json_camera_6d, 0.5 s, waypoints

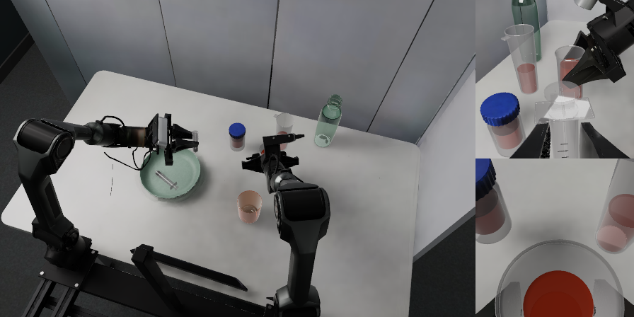R 89 -9 1209, -7 -29 95, 100 -8 5, 45. L -127 -53 1126, 95 4 30, 13 84 -52, 16. Camera 1119, 0 -52 -85
{"right": {"position": [0.089, -0.009, 1.209], "rotation": [-0.062, -0.954, -0.294, 0.995, -0.080, 0.052], "gripper": 0.045}, "left": {"position": [-0.127, -0.053, 1.126], "rotation": [0.274, -0.538, -0.797, 0.128, 0.842, -0.524], "gripper": 0.016}}

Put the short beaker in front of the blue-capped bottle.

{"right": {"position": [-0.015, -0.017, 1.220], "rotation": [-0.196, -0.928, -0.316, 0.955, -0.253, 0.151], "gripper": 0.000}, "left": {"position": [-0.127, -0.053, 1.126], "rotation": [0.272, -0.538, -0.798, 0.129, 0.842, -0.524], "gripper": 0.000}}
